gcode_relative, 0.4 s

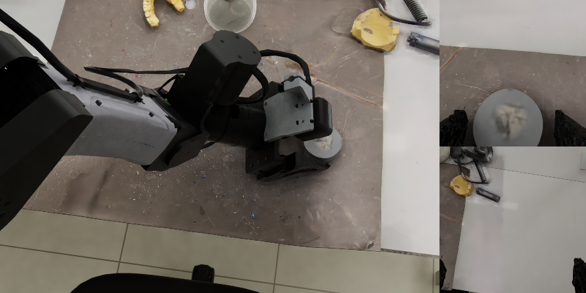R 281 -347 307, 48 2 -88, 3 -100 -1, 94. L 262 -105 14, -1 -87 -49, -100 1 -1, 65. Camera -6 3 715, 35 2 -94, 1 -100 -2

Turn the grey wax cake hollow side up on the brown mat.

T2 G91 G1 X-0.8 Y-0.6 Z0.6 A-0.1 B0.4 C-0.2 S56.9
